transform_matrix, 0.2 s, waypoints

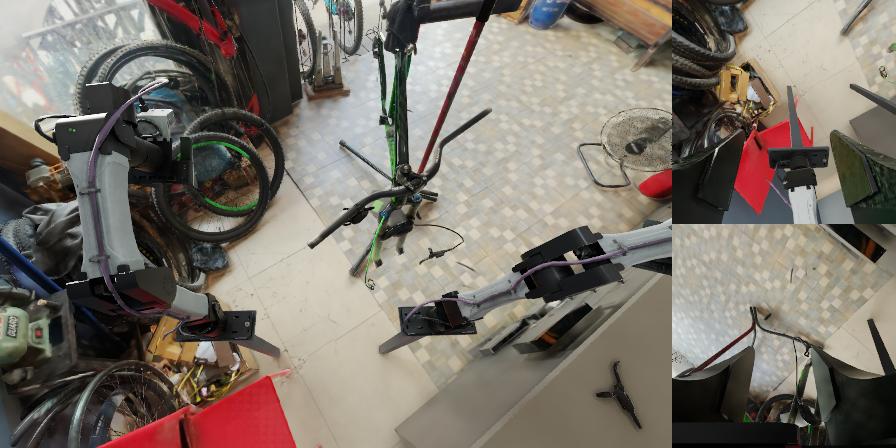R 114 -739 1255, 13 -53 -84, -85 37 -37, 58. L 277 350 1324, 46 -2 -89, -3 -100 1, 87. Camera -138 -6 1908, 45 -3 -89, -3 -100 1
right matrix: -0.506 -0.853 0.127 0.114 -0.761 0.373 -0.530 -0.739 0.404 -0.365 -0.838 1.255; gripper: 0.058
left matrix: 0.890 -0.031 0.455 0.277 -0.023 -0.999 -0.023 0.350 0.456 0.010 -0.890 1.324; gripper: 0.087

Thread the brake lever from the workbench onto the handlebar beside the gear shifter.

right matrix: -0.595 -0.799 0.085 0.082 -0.719 0.482 -0.500 -0.760 0.359 -0.359 -0.862 1.228; gripper: 0.057
left matrix: 0.890 -0.031 0.455 0.277 -0.023 -0.999 -0.023 0.350 0.455 0.010 -0.890 1.324
